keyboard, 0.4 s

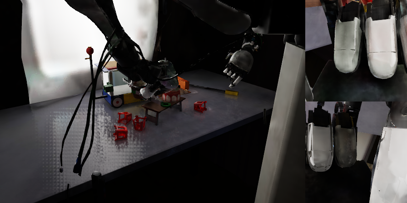R 359 357 1067, 17 98 6, 53 -14 83, 33, tips 41 100 68, 43 40 74, 27 74 5, 41 73 -7, 56 69 -19. L -8 315 811, -14 97 20, 80 -1 59, 23, tips 35 -97 72, 36 -48 76, 19 -74 13, 33 -75 -3, 47 -74 -14. Camera 412, 0 38 92, 100 0 0

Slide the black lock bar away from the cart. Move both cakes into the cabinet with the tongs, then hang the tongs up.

R> z6 L> a8 w8 x6
